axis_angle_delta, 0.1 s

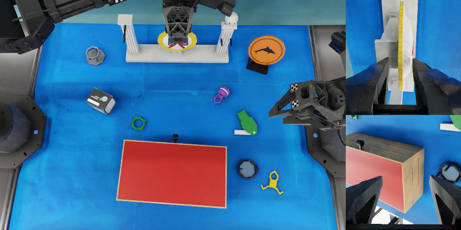R 7 -223 206, 2 58 -82, -8 -81 -58, 50. L 254 -4 139, 5 -3 -100, -100 -1 -5, 23. Camera -137 -2 687, 28 1 -96, 2 -100 -1

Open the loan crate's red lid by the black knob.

right position: 0.0 0.0 0.0
left position: 0.0 0.0 0.3; rotation: -0.52 -0.37 0.77 0.5; gripper: 2.3
